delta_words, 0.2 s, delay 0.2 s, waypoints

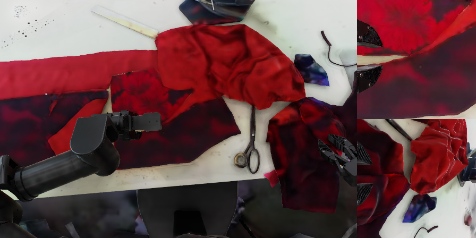R 469 887 2, -30 73 61, 90 0 44, 30. L -139 957 52, 17 98 2, 7 0 -100, 30. Camera 1010, 0 100 8, 100 0 0

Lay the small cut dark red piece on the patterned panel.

R left 5 down 20 away 15 tipnear 4 cw 2 tipright 2 close 1 L down 20 tipaway 0 close 1
